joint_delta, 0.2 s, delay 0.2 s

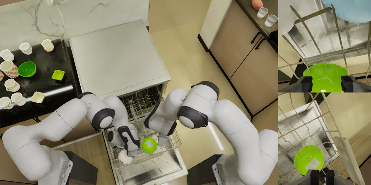R joints 51 59 7 -120 78 159 122, 201 -114 -177, -39 22 -89, -89 14 43, 9. L joints -45 85 -15 -92 -155 153 64, 188 28 -300, 3 -61 -79, 100 5 0, 40. Camera -155 1 1207, 45 2 -89, 3 -100 -1

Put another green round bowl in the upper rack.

R490476502472500490483503 L578259457240600470476499
